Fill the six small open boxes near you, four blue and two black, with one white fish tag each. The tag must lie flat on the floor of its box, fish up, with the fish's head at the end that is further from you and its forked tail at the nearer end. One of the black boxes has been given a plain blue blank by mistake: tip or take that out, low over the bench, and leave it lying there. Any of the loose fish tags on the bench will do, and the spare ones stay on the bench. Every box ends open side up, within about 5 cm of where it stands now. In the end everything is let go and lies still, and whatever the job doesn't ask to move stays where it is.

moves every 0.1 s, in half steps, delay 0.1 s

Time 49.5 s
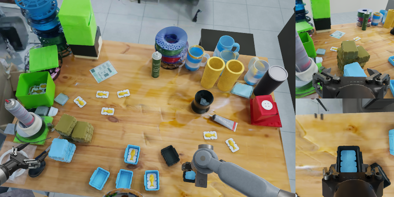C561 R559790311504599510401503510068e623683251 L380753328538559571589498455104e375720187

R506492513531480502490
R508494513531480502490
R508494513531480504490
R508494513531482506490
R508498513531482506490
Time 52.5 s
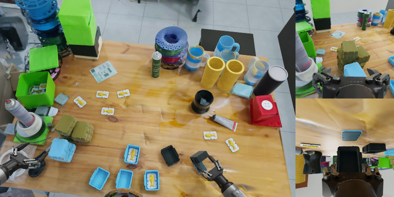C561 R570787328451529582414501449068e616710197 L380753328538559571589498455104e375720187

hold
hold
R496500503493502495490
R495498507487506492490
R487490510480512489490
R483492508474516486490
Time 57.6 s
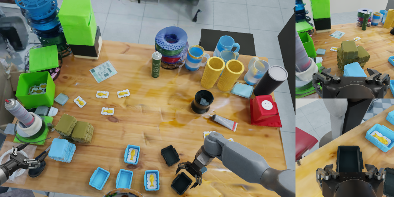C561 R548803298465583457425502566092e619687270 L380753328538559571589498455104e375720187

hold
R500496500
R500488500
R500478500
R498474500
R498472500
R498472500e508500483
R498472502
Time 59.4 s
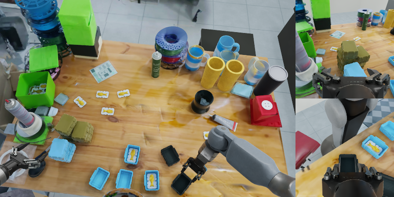C561 R548785298465583457425502566047e621681263 L380753328538559571589498455104e375720187

R500500498500500500492
hold
hold
hold
R502502502502502500500e501500496
R508508511506502497500e501500496
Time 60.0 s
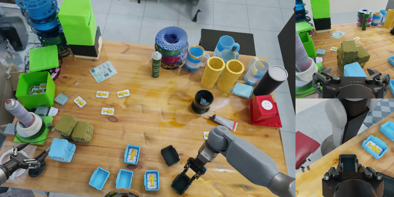C561 R548785298465583457425502566035e621681263 L380753328538559571589498455104e375720187

R516514526509502495500e500500498
R522520541515504494500e500498498
R532528556519506493500e501496496
R544532564523506491500e501498496
R553532575527504488500e501496494
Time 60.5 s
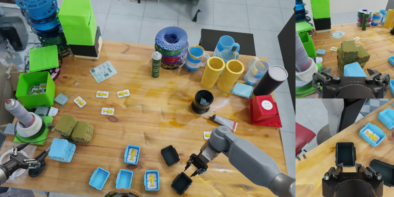C561 R554791308468590469427497568035e621681262 L380753328538559571589498455104e375720187

R561530584531504488500e501496494
R568526593535502487500e501494492
R574522596536500485500e501494492
R579514600536498485500e501494492
R583506599538496484500e501496492
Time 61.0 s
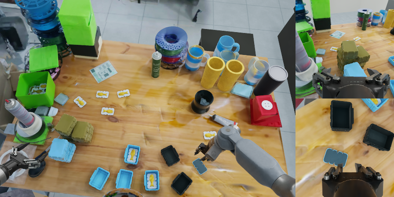C561 R571799332480598499426486565035e621680260 L380753328538559571589498455104e375720187

R585498601538492484500e501494490
R582492595538486484500e501494492
R581484589538482484500e501494490
R576480578534480485500e501496490
R569476571532478483500e501496492
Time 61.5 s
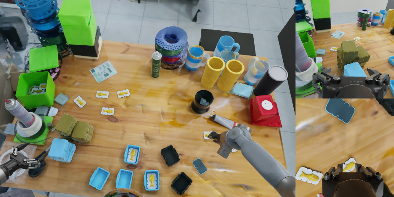C561 R592797357492594533415476547035e621678258 L380753328538559571589498455104e375720187

R561474560528474484500e501496492
R553476547524470484500e501496492
R549480533520468483500e501496492
R543486520516468484500e501496490
R538490509512468484500e501496490
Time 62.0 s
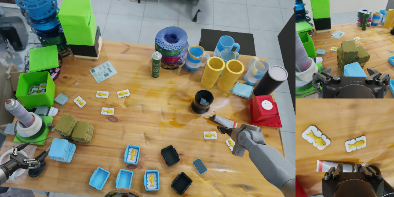C561 R605792370492585551403483514035e622677256 L380753328538559571589498455104e375720187

R534494495506466485500e501496490
R530500486502466486500e501496492
R533506477500470488500e501496492
R532510469496472488500e501498492
R531512463494472487500e501498492
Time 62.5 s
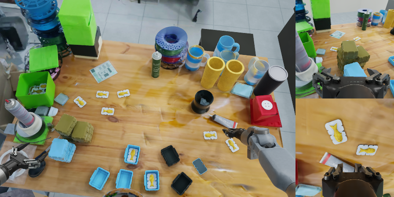C561 R612792366487585551402495482035e622676254 L380753328538559571589498455104e375720187

R529512462492474489500e501498494
R529514462491480491500e501498494
R529512464491482491500e501498496
R523510466493484493500e501498496
R520508473493490495500e501498496
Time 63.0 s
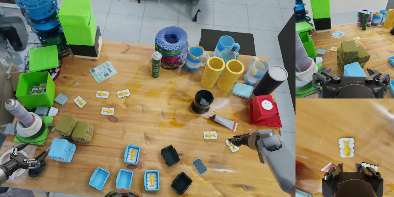C561 R618796355484590540408502460035e622676253 L380753328538559571589498455104e375720187

R515504480495494497500e501500496
R511500490498496498500e500500498
R506500497e500500500
R504500501
hold
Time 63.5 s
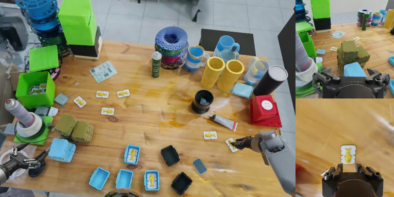C561 R620797351484592536410502456035e622676252 L380753328538559571589498455104e375720187

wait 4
R500510500
R500522498
R500518498
R500516498
R500516502
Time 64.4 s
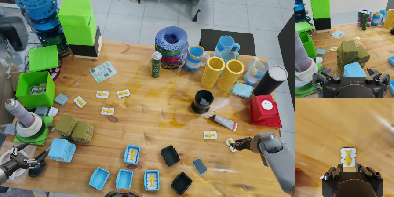C561 R620801351484592536410502456035e622677253 L380753328538559571589498455104e375720187

R502518498
R502514500
R500514502
R500510502
R500506500
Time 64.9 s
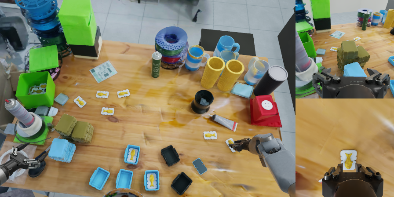C561 R620805351484592536410502456035e622678255 L380753328538559571589498455104e375720187

R500502502500500500465
R500502500500500500465
R500502500500500500477
R500500500500500500480
R500500498500500500480
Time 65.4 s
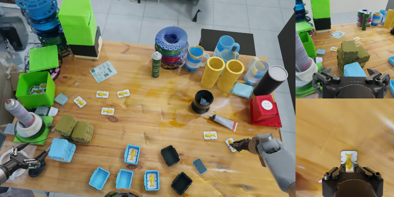C561 R621805351484592537410503456020e622678256 L380753328538559571589498455104e375720187

R500500498500500500480
R500494500
R500488500
R498480498
R498474498
R496482501
R498482500
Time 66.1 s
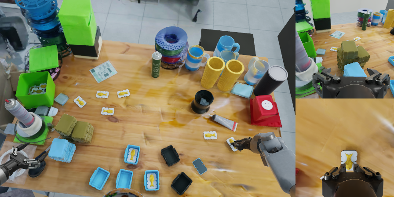C561 R621801351485592536410503456020e622677254 L380753328538559571589498455104e375720187

R497478496
R498484500
R498494498
R497502496
hold
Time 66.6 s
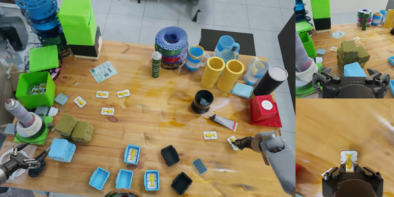C561 R621797352485592537410503456020e622676252 L380753328538559571589498455104e375720187

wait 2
R487496506e498496502
R453486527506496501490e494486513
R406474550512492502490e486474528
R361466558513492506490e480464541
R326462555513490508490e471456553
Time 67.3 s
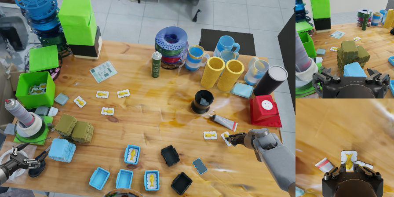C561 R608794359483589542411504454020e620672256 L380753328538559571589498455104e375720187

R303468536511490508490e464452560
R293478507507492507490e456450563
R294490475501496506490e449450566
R310502440495498505490e445452564
R336514410488500502490e442456559
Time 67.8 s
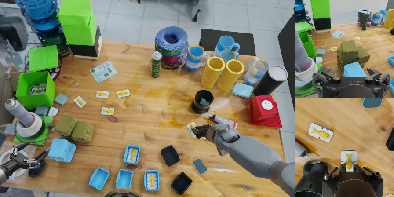C561 R560787365477584548412503453020e609660272 L380753328538559571589498455104e375720187

R371522391485502496490e443462555
R405526384485502492490e446470548
R434526390484502490490e453476539
R459520411487502492490e464484529
R478510443491500495490e478490515
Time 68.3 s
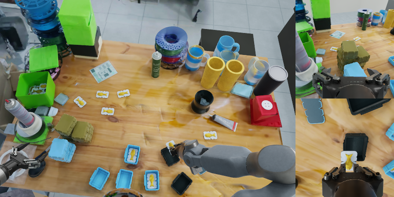C561 R535792340483591539410502456020e596652284 L380753328538559571589498455104e375720187

R492504475e491496505
R499500496
hold
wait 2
R502510498
R501524496
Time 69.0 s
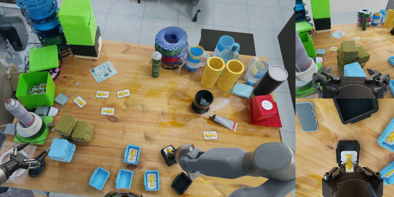C561 R533793335484592537410502456020e594651286 L380753328538559571589498455104e375720187

R503520495
R504520499
R502524502
R502530500
R502530500
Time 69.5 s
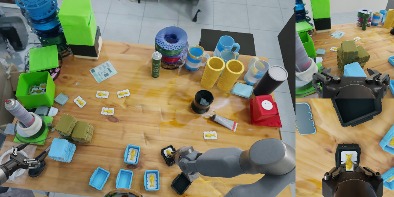C561 R533799334484592537410502456020e593654290 L380753328538559571589498455104e375720187

R502524502
R500518502
R500512502
R500508502
R500504502500498500514
